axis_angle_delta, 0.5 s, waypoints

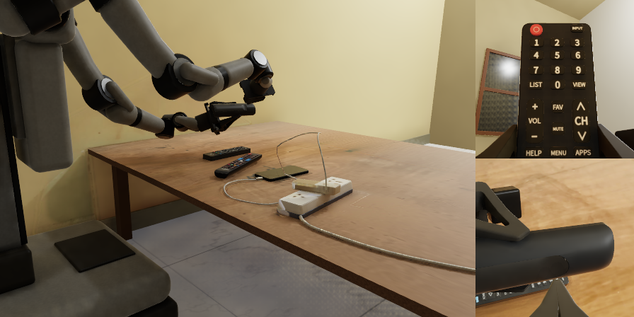R 622 -12 193, 24 79 -57, 97 -21 12, 0. L 602 31 159, 73 -59 35, 3 54 84, 45. Camera -258 -1025 341, 62 75 -25, 77 -64 0

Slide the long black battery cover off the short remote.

right position: 0.1 1.9 -2.1; rotation: 0.97 0.19 0.18 3.4
left position: 0.0 -0.2 0.1; rotation: 0.96 -0.14 -0.25 0.2; gripper: 0.0
